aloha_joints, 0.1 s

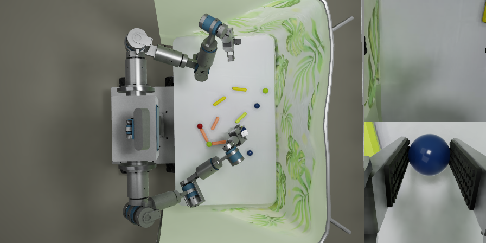R joints 146 -96 -123 -66 21 90 10, 564 -30 61, 40 19 -90, 43 -90 1, 33. L joints 13 106 61 102 61 -141 -124, 458 385 333, 28 2 -96, 2 -100 -2, 92. Camera 163 26 1991, 2 0 -100, 100 -2 2
[0.222, 1.842, 1.058, 1.787, 1.071, -2.453, -2.161, 0.99, 2.547, -1.684, -2.139, -1.148, 0.360, 1.577, 0.173, 0.36]

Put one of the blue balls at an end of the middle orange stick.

[0.222, 1.842, 1.058, 1.787, 1.071, -2.453, -2.161, 0.99, 2.419, -1.667, -2.120, -1.381, 0.222, 1.715, 0.349, 0.24]
